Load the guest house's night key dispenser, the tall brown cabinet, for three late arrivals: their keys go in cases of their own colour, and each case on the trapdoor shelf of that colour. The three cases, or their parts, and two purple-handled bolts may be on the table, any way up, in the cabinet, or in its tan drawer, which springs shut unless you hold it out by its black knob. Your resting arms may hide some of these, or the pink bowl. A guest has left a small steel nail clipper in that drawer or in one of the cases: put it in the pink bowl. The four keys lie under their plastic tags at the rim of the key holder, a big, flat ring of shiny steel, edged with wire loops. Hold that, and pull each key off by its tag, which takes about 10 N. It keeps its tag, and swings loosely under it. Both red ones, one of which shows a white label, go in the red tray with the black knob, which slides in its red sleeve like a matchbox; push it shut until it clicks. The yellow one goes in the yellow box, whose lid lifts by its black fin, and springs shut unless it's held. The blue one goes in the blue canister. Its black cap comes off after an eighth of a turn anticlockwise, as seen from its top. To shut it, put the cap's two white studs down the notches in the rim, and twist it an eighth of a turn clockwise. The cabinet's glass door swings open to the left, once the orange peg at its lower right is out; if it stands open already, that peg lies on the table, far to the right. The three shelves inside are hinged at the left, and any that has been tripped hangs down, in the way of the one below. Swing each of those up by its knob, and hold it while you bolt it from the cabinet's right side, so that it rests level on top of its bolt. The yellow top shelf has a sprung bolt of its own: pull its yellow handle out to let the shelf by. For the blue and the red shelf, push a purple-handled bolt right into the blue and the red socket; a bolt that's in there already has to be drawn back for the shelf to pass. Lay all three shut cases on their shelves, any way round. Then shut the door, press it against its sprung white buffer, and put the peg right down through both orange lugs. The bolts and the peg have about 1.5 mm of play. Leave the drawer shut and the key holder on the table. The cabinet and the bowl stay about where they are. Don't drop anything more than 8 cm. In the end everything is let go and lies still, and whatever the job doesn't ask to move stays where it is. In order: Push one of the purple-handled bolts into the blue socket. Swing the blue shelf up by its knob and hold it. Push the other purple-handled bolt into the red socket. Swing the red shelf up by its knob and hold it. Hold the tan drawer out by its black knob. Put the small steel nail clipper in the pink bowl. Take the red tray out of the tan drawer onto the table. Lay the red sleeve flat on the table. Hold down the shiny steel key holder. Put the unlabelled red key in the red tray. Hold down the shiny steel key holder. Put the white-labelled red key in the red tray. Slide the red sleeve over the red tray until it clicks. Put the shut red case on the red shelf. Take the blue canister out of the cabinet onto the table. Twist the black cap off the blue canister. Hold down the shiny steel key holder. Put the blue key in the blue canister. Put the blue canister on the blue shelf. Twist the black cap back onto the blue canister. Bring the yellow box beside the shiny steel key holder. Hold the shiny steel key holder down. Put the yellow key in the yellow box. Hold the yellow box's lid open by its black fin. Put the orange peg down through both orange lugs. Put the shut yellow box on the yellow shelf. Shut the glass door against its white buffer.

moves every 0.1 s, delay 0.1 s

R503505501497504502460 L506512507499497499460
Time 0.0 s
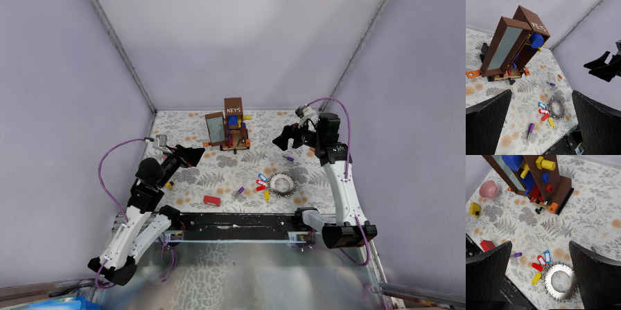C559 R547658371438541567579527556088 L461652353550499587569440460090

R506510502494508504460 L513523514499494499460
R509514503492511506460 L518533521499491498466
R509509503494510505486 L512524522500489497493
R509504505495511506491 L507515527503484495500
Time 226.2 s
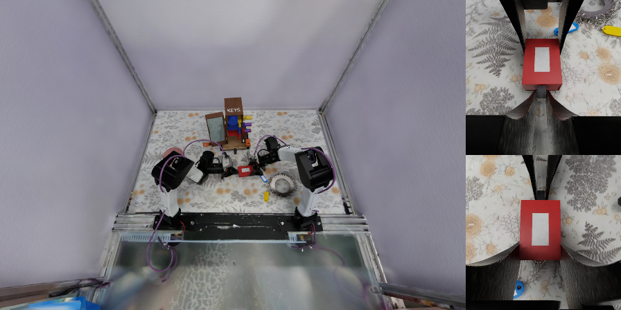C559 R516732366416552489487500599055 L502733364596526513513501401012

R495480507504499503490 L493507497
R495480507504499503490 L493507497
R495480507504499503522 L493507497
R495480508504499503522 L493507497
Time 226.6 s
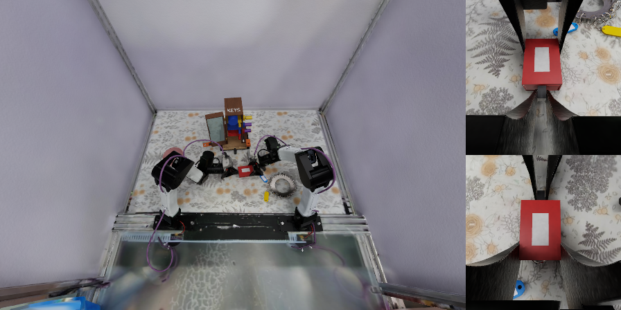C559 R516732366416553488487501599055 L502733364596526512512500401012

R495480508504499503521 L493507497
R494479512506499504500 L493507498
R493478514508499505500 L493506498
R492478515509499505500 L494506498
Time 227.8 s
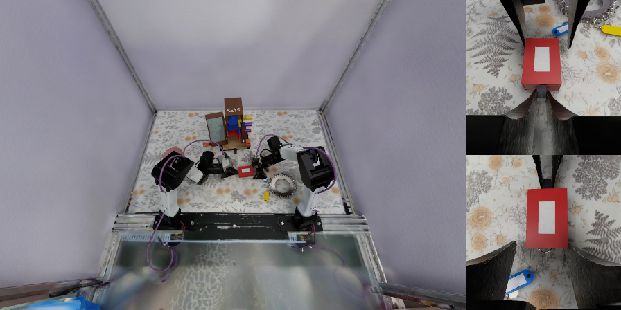C559 R521732364417554486488508599075 L502733364596526512512501401012

R517453515510497506500 L494506499
R510449516512505508482 L498492503500499500490
R506448515512513509482 L501478508503499499490
R501443517513519510487 L501460507
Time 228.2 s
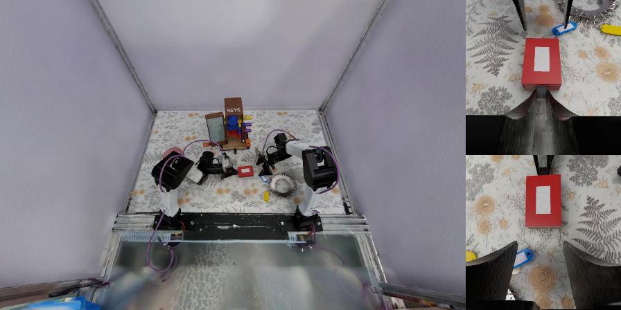C559 R528728366417555488491508599065 L502733363596527512512500401012

R498441524513523511500 L502444507503500498490
R497440532513525511500 L503446506503492498490
R499441534513527510500 L503457506503483498490
R499441534513527510500 L502472506501476498490
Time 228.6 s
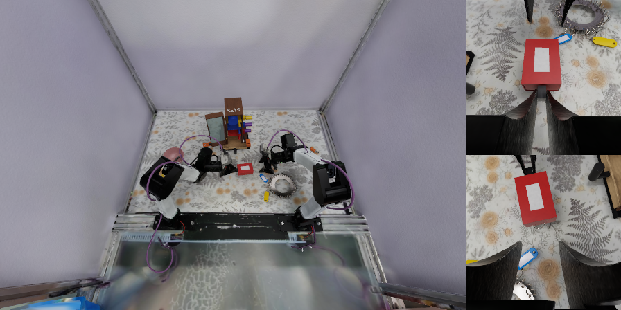C559 R529717366415552508511504599058 L501722364595527515515502401012

R498439533513528510500 L501482504498472499490
R499437533514528510500 L500480508498469498490
R500436533514528510500 L499472516501466497490
R501435531514528510500 L500463520503465494490
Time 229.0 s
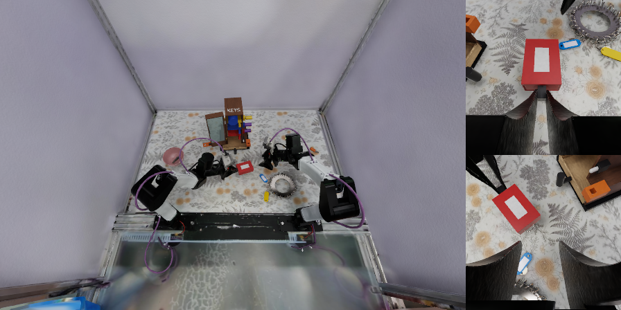C559 R531708372418548532537501593058 L501720362589531534536500407012

R502434530515528510500 L501458521504465493490
R503430530516528510500 L499461520503466493490
R503426530517527510500 L498461520503466493490
R502431527516522509500 L499461520504472492490
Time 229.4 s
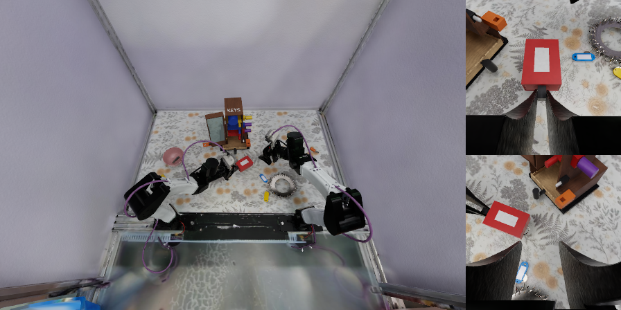C559 R532699377428544554559499580058 L501716363576533557559502420012

R503429526517523510500 L500457520505471491490
R504424527518525510500 L500453519506469490490
R503426523519519510500 L501456517506475490490
R502430520519513509500 L503458514506482489490
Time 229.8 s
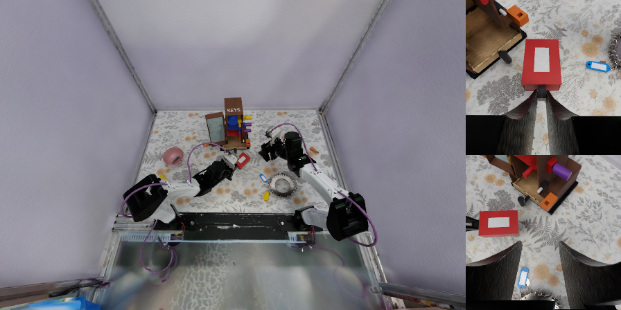C559 R533694380441544568575499567058 L501713364560534572576505435012

R504430520518516510500 L500461514506480490490
R504426521518520510500 L500461514505474491490
R502426519518517510500 L504460512506478490490
R503423520518520510500 L505459511506476490490
